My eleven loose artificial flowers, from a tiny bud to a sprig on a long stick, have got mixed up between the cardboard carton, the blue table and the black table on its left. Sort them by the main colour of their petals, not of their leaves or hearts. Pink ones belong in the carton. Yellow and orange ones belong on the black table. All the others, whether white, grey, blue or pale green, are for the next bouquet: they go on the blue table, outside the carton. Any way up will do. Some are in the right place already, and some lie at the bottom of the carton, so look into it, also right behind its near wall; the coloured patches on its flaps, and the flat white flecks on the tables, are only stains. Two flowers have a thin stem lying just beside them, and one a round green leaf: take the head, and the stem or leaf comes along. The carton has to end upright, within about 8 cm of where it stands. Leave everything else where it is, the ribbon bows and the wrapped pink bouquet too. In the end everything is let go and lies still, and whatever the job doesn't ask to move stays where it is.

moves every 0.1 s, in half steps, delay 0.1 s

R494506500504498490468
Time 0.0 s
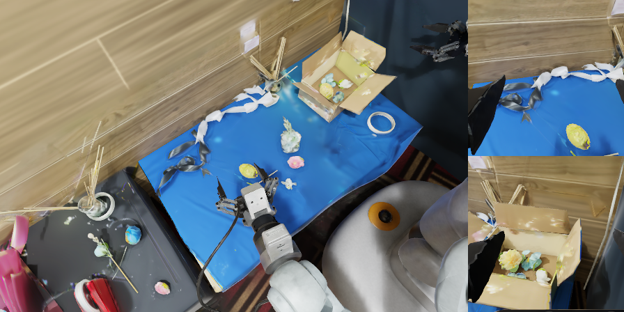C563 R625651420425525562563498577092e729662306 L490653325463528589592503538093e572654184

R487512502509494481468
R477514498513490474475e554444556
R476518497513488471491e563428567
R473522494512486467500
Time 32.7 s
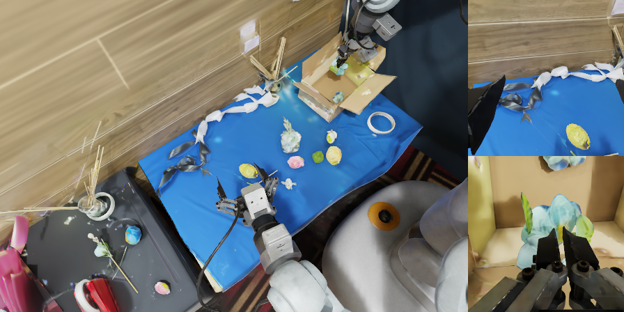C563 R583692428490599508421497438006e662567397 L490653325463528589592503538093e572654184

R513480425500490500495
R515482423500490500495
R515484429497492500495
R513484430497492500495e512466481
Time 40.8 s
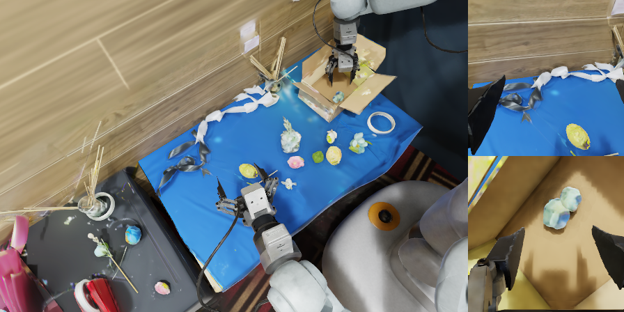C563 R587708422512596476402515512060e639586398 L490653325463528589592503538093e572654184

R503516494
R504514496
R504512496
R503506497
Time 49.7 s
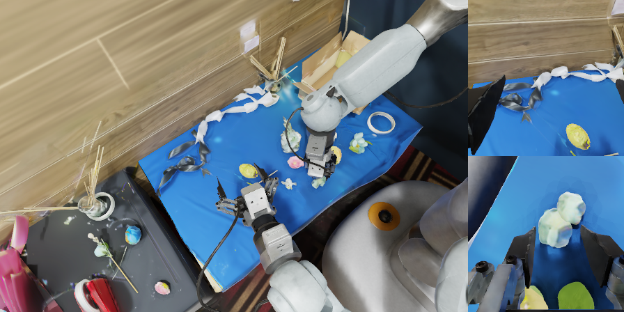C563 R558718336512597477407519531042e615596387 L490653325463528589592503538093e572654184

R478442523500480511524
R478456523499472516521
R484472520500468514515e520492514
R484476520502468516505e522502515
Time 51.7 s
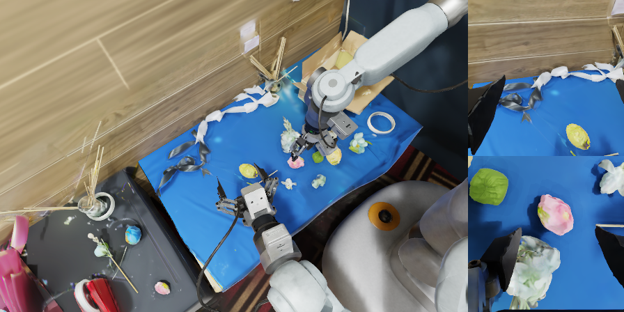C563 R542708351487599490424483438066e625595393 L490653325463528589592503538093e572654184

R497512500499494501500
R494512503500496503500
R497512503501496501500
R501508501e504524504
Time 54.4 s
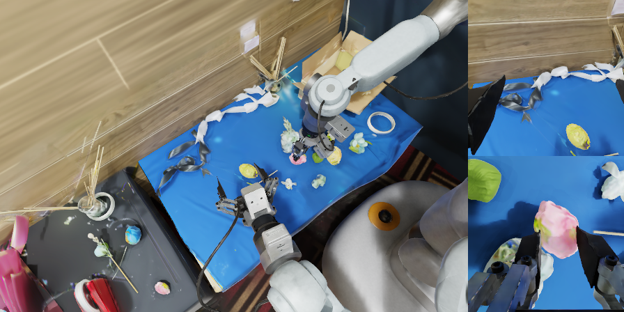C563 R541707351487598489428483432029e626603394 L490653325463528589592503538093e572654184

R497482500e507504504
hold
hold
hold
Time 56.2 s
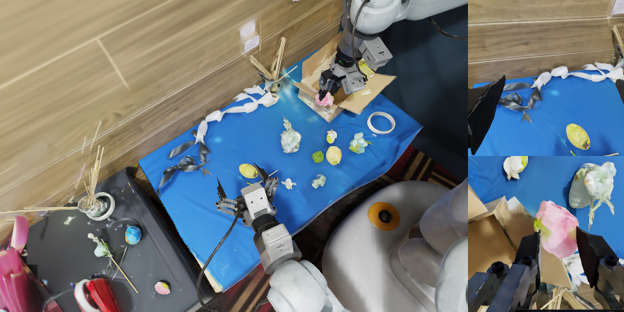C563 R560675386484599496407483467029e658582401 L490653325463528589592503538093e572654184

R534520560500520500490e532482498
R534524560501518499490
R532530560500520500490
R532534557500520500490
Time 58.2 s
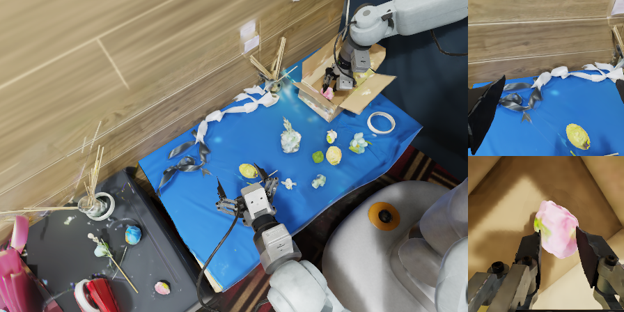C563 R575714418483598502402483502029e665597404 L490653325463528589592503538093e572654184

R499514504
R497514503
R499516501
R497516503
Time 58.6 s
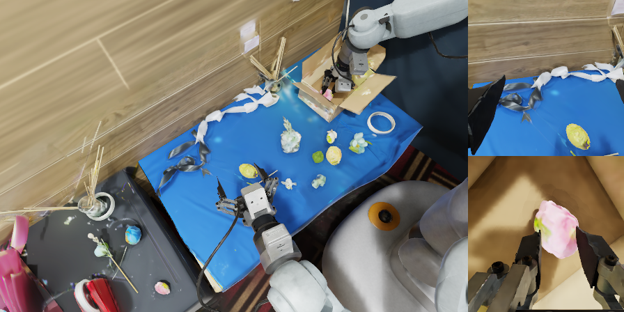C563 R575717418483598502402482502029e664598404 L490653325463528589592503538093e572654184

R497514503
R499508501500502500526
R500502500500502500526
R499500501500500500523
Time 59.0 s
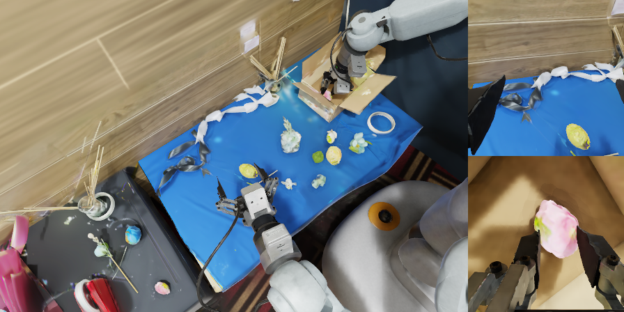C563 R575718419483598502402483503045e663599404 L490653325463528589592503538093e572654184

R499500501500500500509
hold
hold
hold
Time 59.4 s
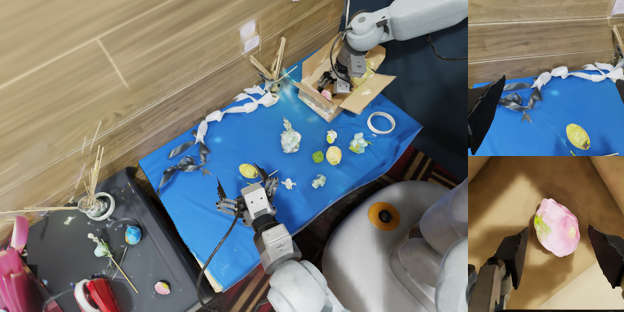C563 R574718419483598502402483503053e664598404 L490653325463528589592503538093e572654184

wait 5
R504470498
R508442497
R510410498
R510398495
R525398499506498503500
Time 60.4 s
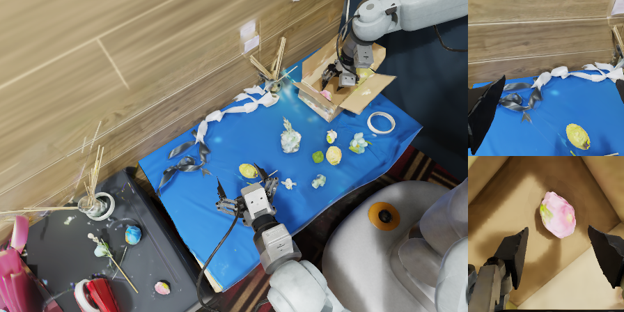C563 R577704418483599502401483503053e670592403 L490653325463528589592503538093e572654184

R542406501509498503500
R567424505511500502500
R578434507513500504500
R578452505511500502500
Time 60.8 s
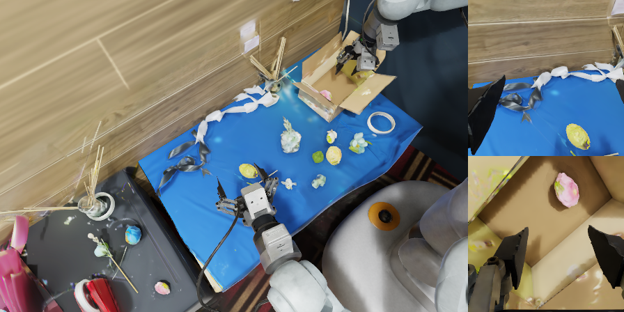C563 R589688420481598510402481502053e684585400 L490653325463528589592503538093e572654184

R568462504511500502500
R559470501511500502500
R562470504511500502500
R562468504511500502500
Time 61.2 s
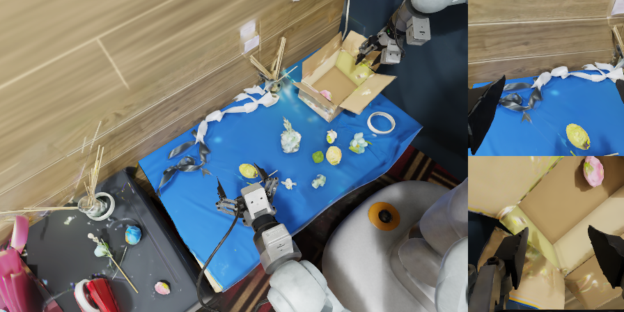C563 R602681422480596518402479501053e701584394 L490653325463528589592503538093e572654184

R560468504510500501500
R555470502509498503500
R551472504509500503500
R547476503509500503500
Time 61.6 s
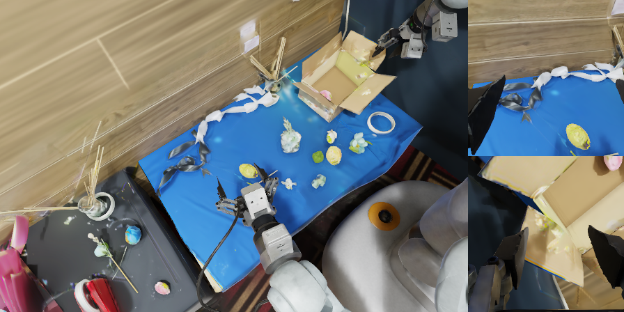C563 R614675424479594525402478500053e714586388 L490653325463528589592503538093e572654184

R537480502507498501500
R523488499e525502482
R517490499504500501500e519500485
R518490501
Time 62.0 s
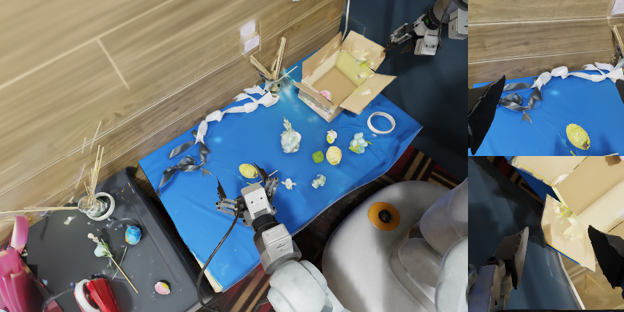C563 R619672425478593529403477499053e721589383 L490653325463528589592503538093e572654184

R518492501
R516492501503500500500
R513492501
R513492498504500501500
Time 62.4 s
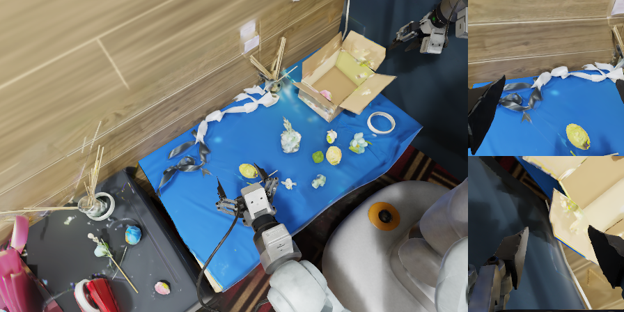C563 R622671425478593530403477499053e724590381 L490653325463528589592503538093e572654184

R514492502
R511494500
R506496500
hold
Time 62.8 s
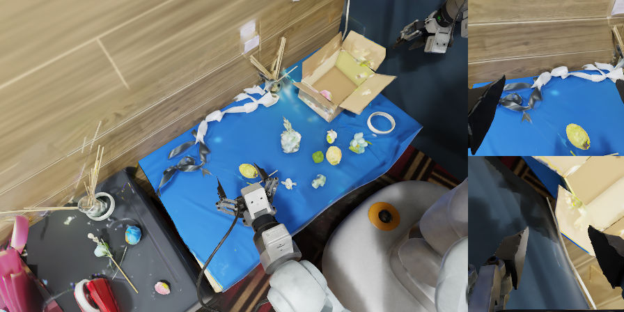C563 R624670425477592531403477499053e726592379 L490653325463528589592503538093e572654184

hold
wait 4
L478510491490500505460
L456520480480502509460
L437528474474502514465e433440475
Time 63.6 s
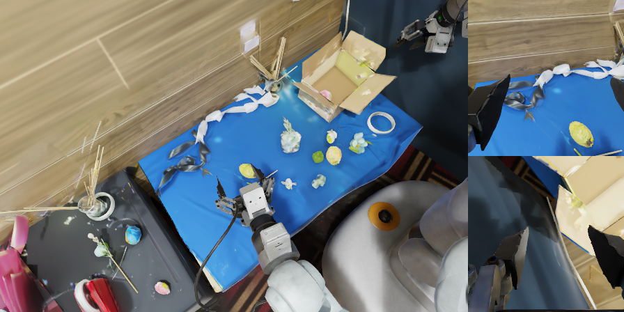C563 R624669425477592532403477498053e727592379 L486655324463532587593508537066e568651183

L431532471474502514484e428428474
L448526476479502511495
L447526475479502511500
L443528474475504512500
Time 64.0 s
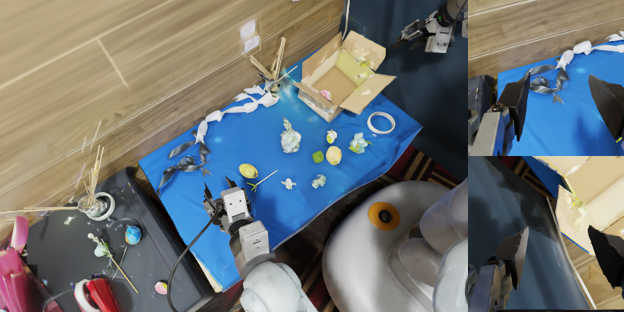C563 R624669425477592532403477498053e727592379 L476660319461542582592522532051e556640179

L448524476479502508500e450440492
L448526476479502508500e449434493
L440530474473504511500
L447524475478502509500
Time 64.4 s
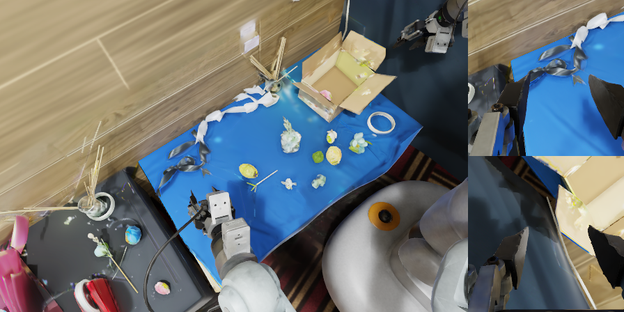C563 R624669425477592532403477498053e727592379 L465666315460553575591534525051e546630179

L447522475479504508500
L443528474475506509500
L445522476480504509500e459452508
L448524476479504508500e461452513
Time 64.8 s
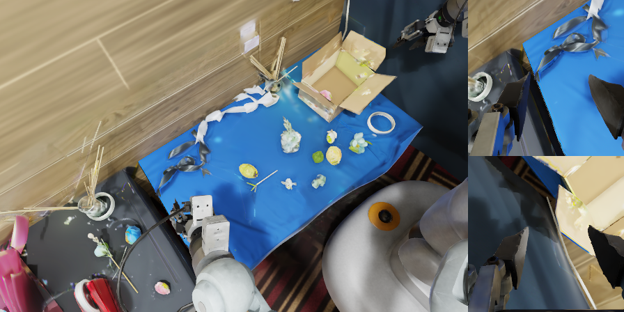C563 R624669425477592532403477498053e727592379 L455671311459561568589542516051e538623181

L441528472475506509500
L447520478479504508500
L447524475480506506500
L441528472475508506500
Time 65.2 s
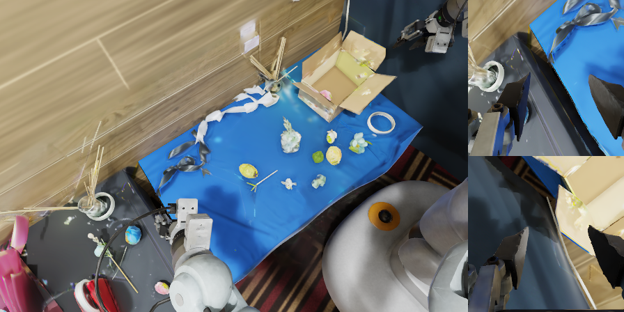C563 R624669425477592532403477498053e727592379 L446676307459568560587549504051e530615184

L447522475479504508500
L447520478479506508500
L443528474475510506500
L445520476479506505500
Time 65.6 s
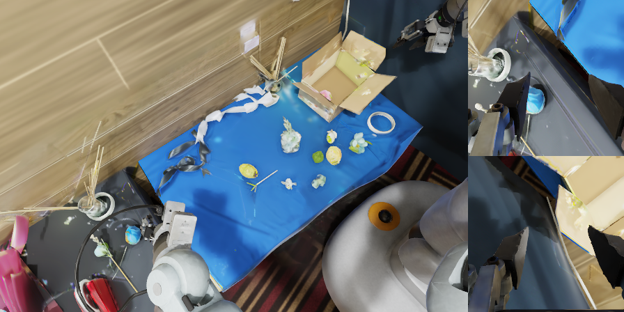C563 R624669425477592532403477498053e727592379 L435681302458576550584553490051e523610190

L445522473479506505500
L441526472476508505500
L448522476479506505500
L450524472479506505500
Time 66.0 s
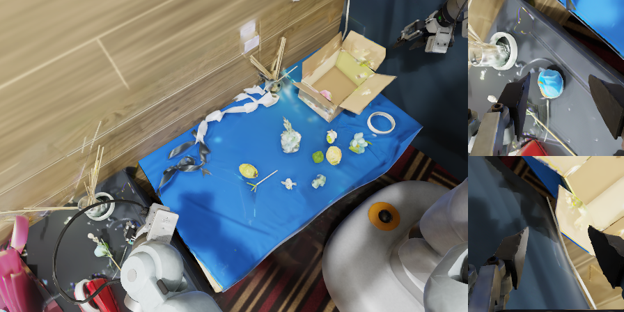C563 R624669425477592532403477498053e727592379 L425686298458581541581554478051e515605197

L442530471475510504500
L450524475479508502500
L447524472477506504500
L442530468475510504500
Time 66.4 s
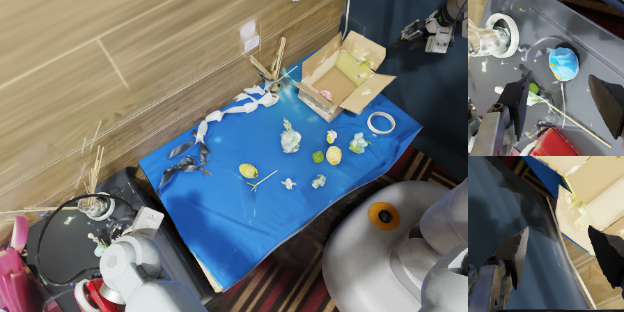C563 R624669425477592532403477498053e727592379 L415691294458585531578551464051e509601205

L451524473479508502500
L448524468479506502500
L441528466473510502500
L448522473479508502500
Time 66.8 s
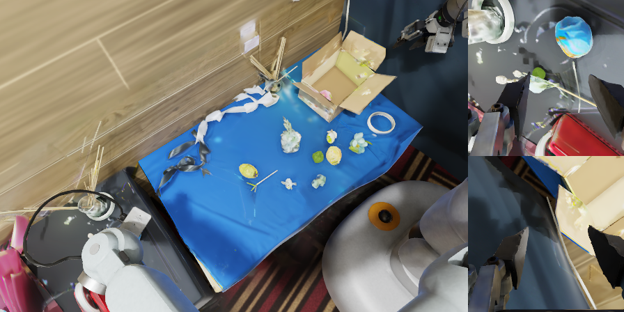C563 R624669425477592532403477498053e727592379 L405696289459589520573546450051e503598216

L450524472480506501500
L451528470480506501500
L454524476482506502500
L462520476484504502500
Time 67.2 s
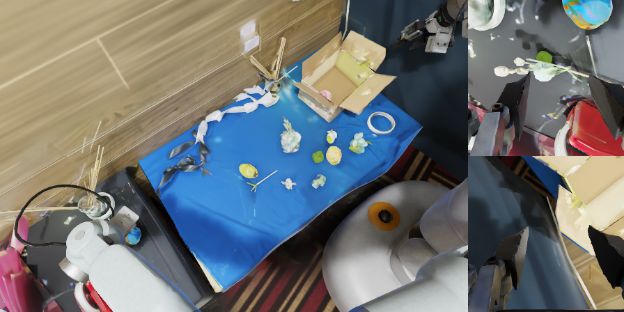C563 R624669425477592532403477498053e727592379 L397701286459590511570539440051e498597228

L473520482490502502500
L481520491
L486520492497500500500
L487516493
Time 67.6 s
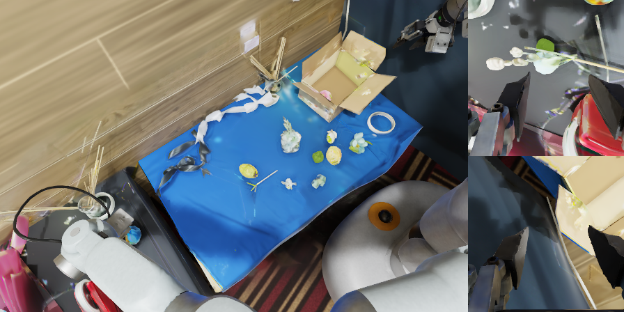C563 R624669425477592532403477498053e727592379 L393705284459591508569537438051e496598235

L489512495497502500500
L490512493
L490512496
L490512496497500500500
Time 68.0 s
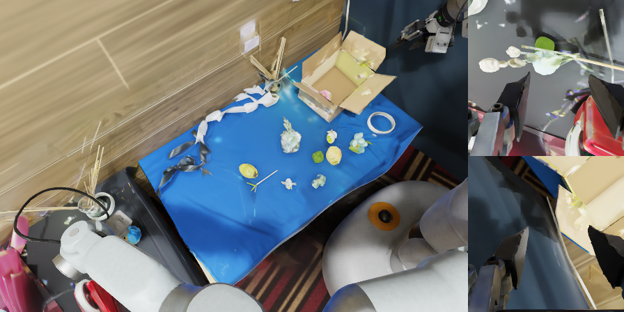C563 R624669425477592532403477498053e727592379 L391708283459591507569536437051e496600238

L494506497
hold
hold
hold
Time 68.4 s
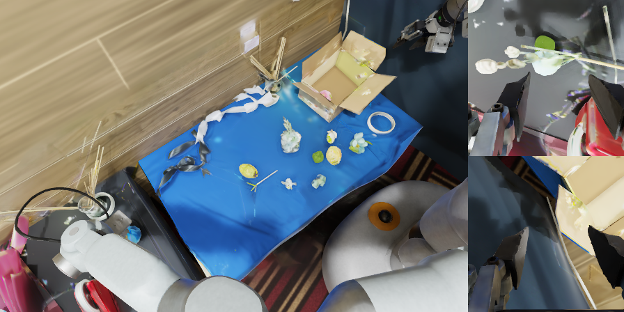C563 R624669425477592532403477498053e727592379 L390708283459591506568536436051e495600240

L497502500493506502509
L497502503485510505509
L496502510479516508507
L498502514476518508500
L498502514475518506500
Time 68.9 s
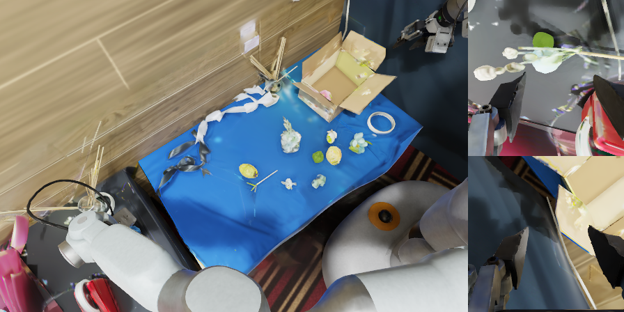C563 R624669425477592532403477498053e727592379 L389709283455589498560529426059e495600244

L499502516475520506500
L495506511475520506500
L493510510475518506500
L485526505482512505500
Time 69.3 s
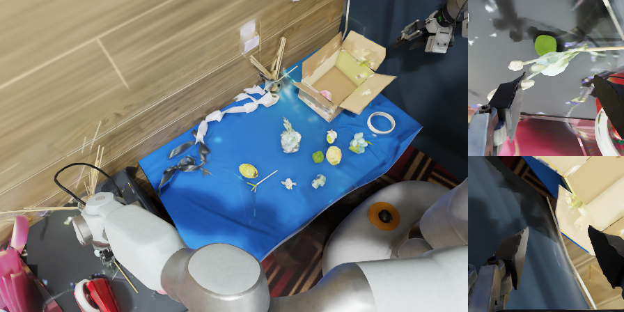C563 R624669425477592532403477498053e727592379 L388710285449586488548517414059e494601251

L474540495490506502500
L474538487
L476526488
L486510495499500501460
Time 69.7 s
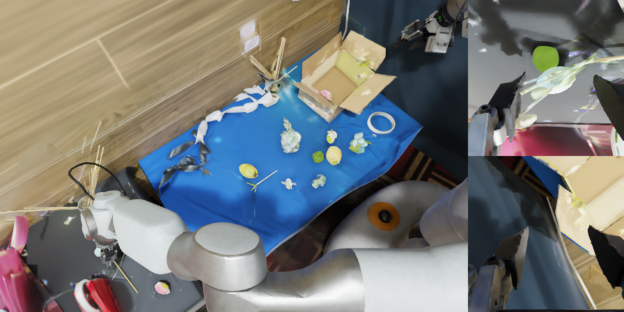C563 R624669425477592532403477498053e727592379 L384718284449585486546513412059e494607258

L494504497499500501460
L497498500500500500460
L499500501500500500469
L500500503500500500478
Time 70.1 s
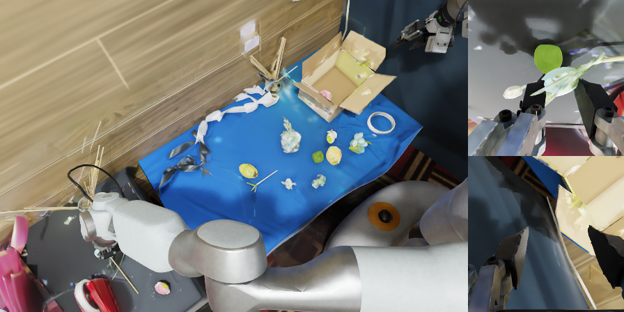C563 R624669425477592532403477498053e727592379 L383718283448584485546513412024e494608260

L500500503500500500478
L500500503500500500478
L501468501
L500438500
L496420502
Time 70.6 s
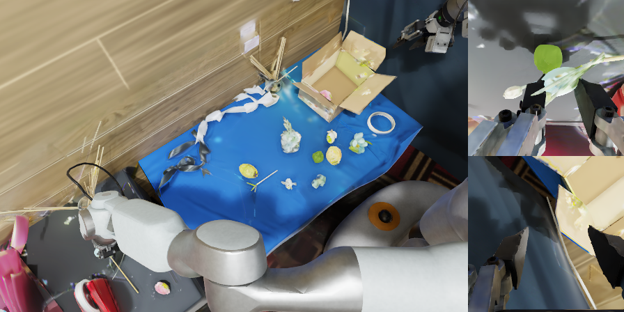C563 R624669425477592532403477498053e727592379 L383712284448584485546513412024e494605258

L501428501
L503460503
L501488501
L504504498
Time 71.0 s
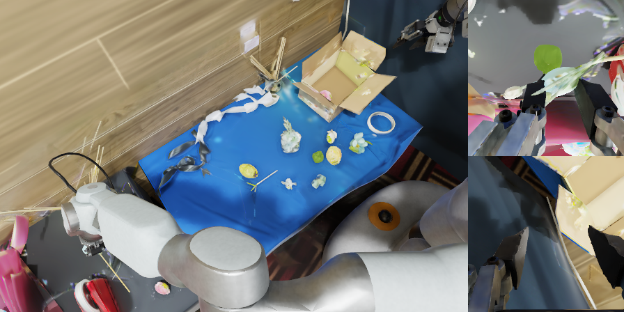C563 R624669425477592532403477498053e727592379 L383703284448584486546513412024e494599255

hold
hold
hold
hold
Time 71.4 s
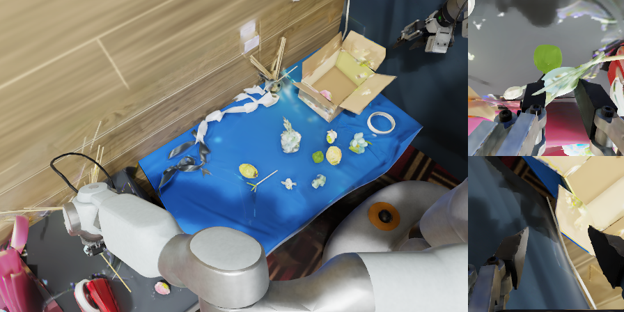C563 R624669425477592532403477498053e727592379 L384703284449584485546513412024e494598253

hold
L527496512500502500490
L553492522500506500490
L549498527503506497490
L555502529503508497490
L562496528500506500490
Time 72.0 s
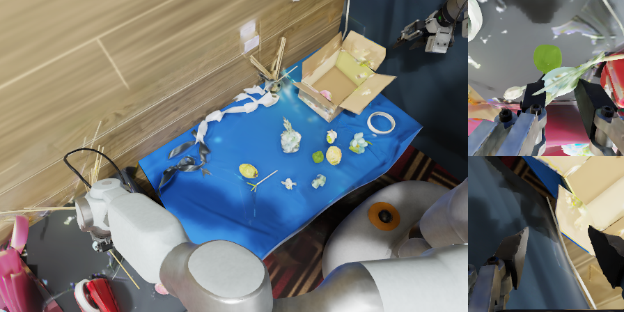C563 R624669425477592532403477498053e727592379 L392702287448584487543513411024e495593247

L575496534500508497490
L576500541500510497490
L573502533501510499490
L573506533501510499490
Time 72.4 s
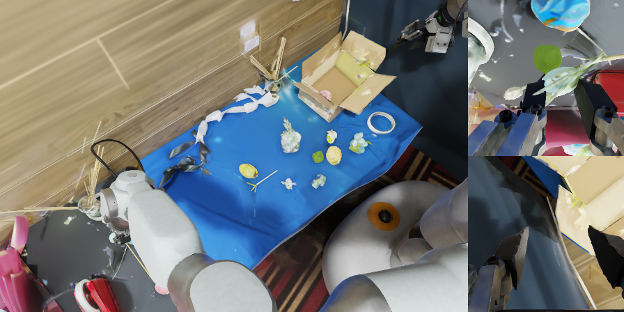C563 R624669425477592532403477498053e727592379 L405701293447584489539513409023e496590240

L573508533501508499490
L575510534501508499490
L573512533500510497490
L572514532500510497490
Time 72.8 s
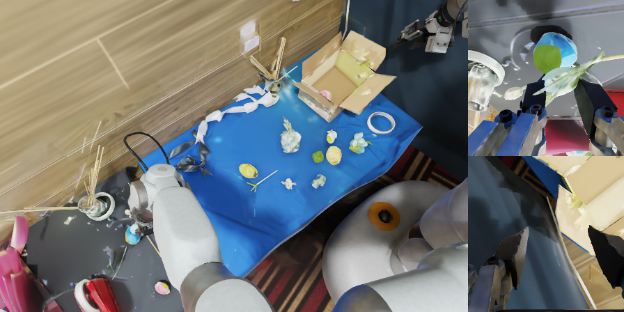C563 R624669425477592532403477498053e727592379 L419702298447585492534513407023e497588236

L572514532500508500490
L572516529500508500490
L573518530501508499490
L570518530501508499490
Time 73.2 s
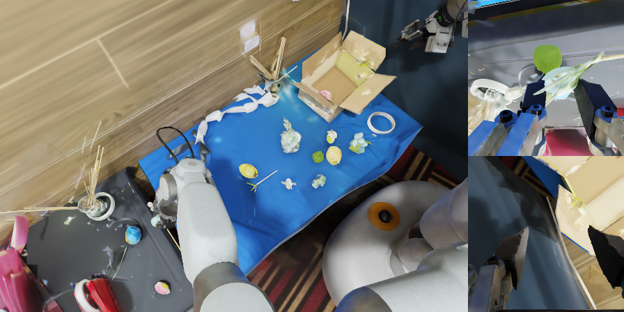C563 R624669425477592532403477498053e727592379 L433705304447584495530513405023e497588236

L569520529499508499490
L567526528499508499490
L567532528499508499490
L562530525500508500490
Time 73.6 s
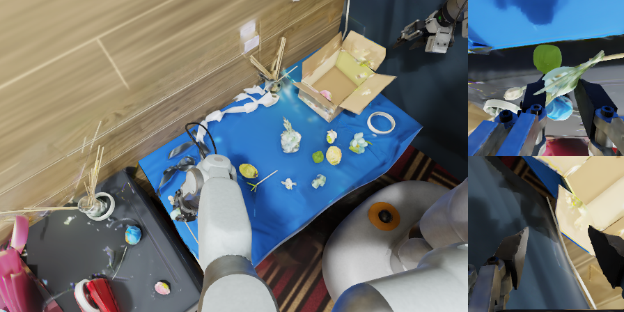C563 R624669425477592532403477498053e727592379 L445710309446584497526513404023e497588238

L542520520500506500490
L529522513
L520526514500504500490
L523530511
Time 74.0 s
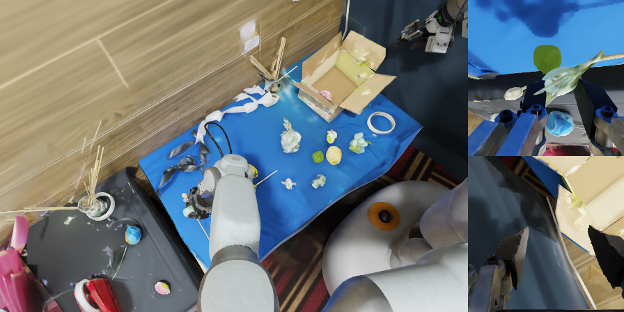C563 R624669425477592532403477498053e727592379 L452715311446584498523513403023e496589242

L519524509
L516518509
L510510510
L504510507
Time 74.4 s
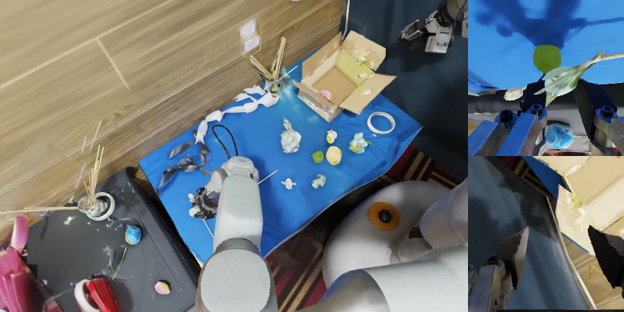C563 R624669425477592532403477498053e727592379 L455718312446584498522512403023e495591245

L503512506e498514496
L500516503e498516496
L499516501
L497512500
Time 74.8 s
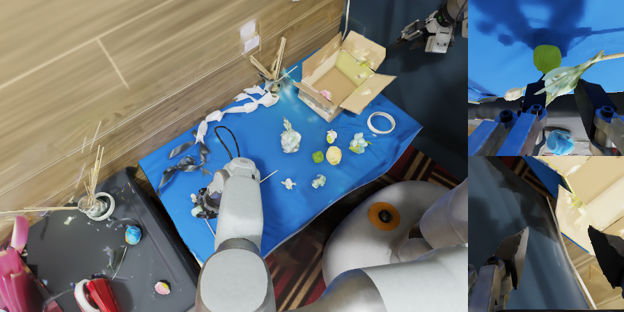C563 R624669425477592532403477498053e727592379 L455721312447584499522512403023e495593245

L499506504503502500525
L499502504503502500525
L499502501500500500522
L502502504500500500509
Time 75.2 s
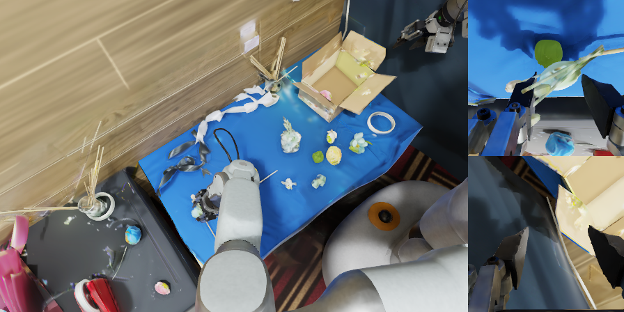C563 R624669425477592532403477498053e727592379 L455722313446584500521513403045e495594245

hold
hold
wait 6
L516474501
L533448500
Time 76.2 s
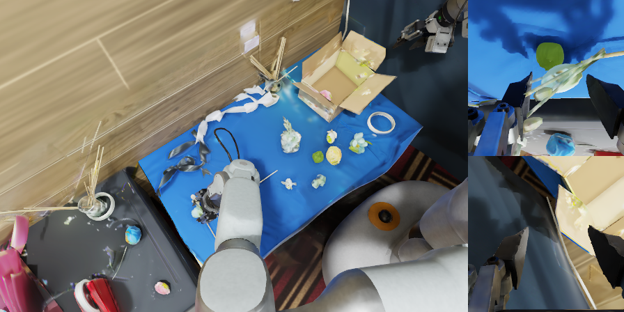C563 R624669425477592532403477498053e727592379 L456721313446584499522513403047e495593244

L540438504500502500511
L541444503499502499511
L525468499500502500508
L511490500e501500487
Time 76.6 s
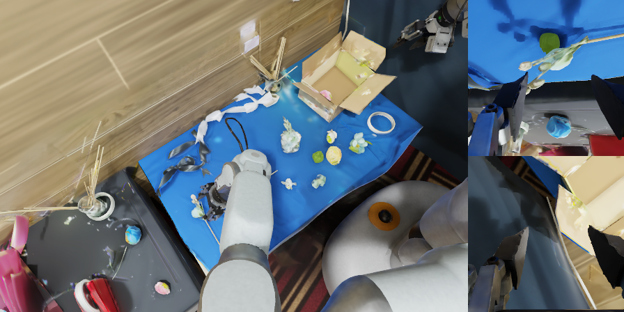C563 R624669425477592532403477498053e727592379 L462710314446584500521513403057e496589241

L505502494
L504502498
hold
hold
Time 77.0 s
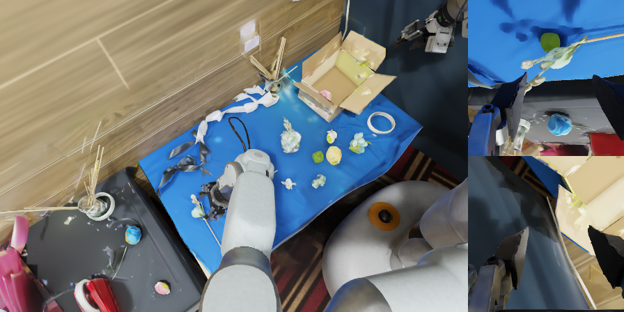C563 R624669425477592532403477498053e727592379 L462710313446584500521513403057e497590237

hold
L489498473498502493500
L477496446498504487500
L465492432498504487500
L465492432497506489500
L468492440498506490500
